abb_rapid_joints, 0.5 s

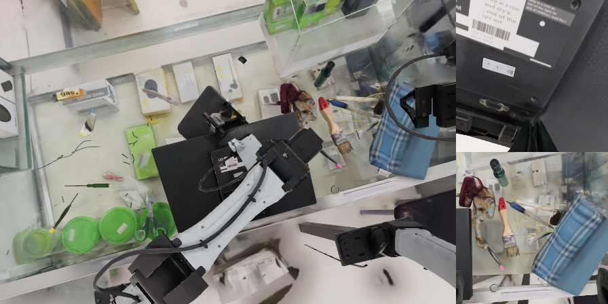R joints -12 77 97 -85 -5 -10, 271 -354 307, 44 0 -90, -2 -100 -1, 98. L joints -60 124 107 -76 -5 -82, 215 -38 90, 6 9 -99, 37 -93 -6, 4. Camera 154 48 842, 18 -4 -98, -22 -98 0
T_ROB_R: MoveAbsJ [-12.5,77.1,97.3,-84.7,-5.4,-10.3], vmax, fine, tool0;
T_ROB_R: g_MoveTo 98.2;
T_ROB_L: MoveAbsJ [-60.4,124.2,107.2,-75.9,-5.3,-82.3], vmax, fine, tool0;
T_ROB_L: g_MoveTo 3.7;

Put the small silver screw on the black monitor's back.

T_ROB_L: MoveAbsJ [-65.3,134.3,120.6,-80.2,-6.7,-109.9], vmax, fine, tool0;
T_ROB_L: g_MoveTo 0.2;
